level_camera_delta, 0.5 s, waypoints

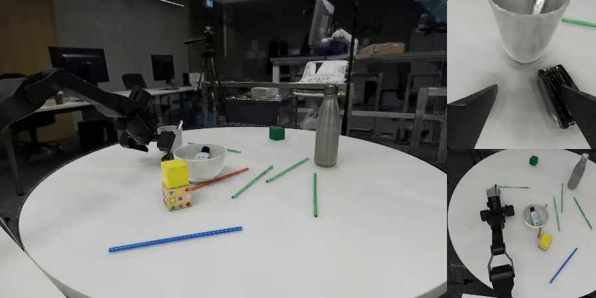R -235 272 925, 25 72 65, 94 -1 -34, 84. Camera 313, -1 28 96, 100 3 0

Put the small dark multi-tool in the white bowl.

R480507504498490501499
